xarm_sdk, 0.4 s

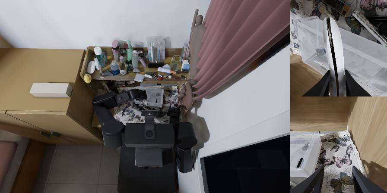R 323 -214 141, 93 -9 -36, -10 -100 0, 45. L 406 27 126, 22 -45 -87, -9 88 -48, 23. Camera -193 27 1303, 46 0 -89, 2 -100 1
right.set_servo_cartesian([322.8, -213.8, 141.0, 179.7, -68.9, -5.4])
right.set_gripper_position(383)
left.set_servo_cartesian([406.3, 27.0, 125.5, -151.2, 8.7, -169.4])
left.set_gripper_position(196)

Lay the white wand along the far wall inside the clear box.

right.set_servo_cartesian([322.8, -213.8, 141.0, 179.4, -68.8, -5.1])
right.set_gripper_position(392)
left.set_servo_cartesian([422.3, 14.6, 124.7, -150.4, 8.5, -152.4])
left.set_gripper_position(90)
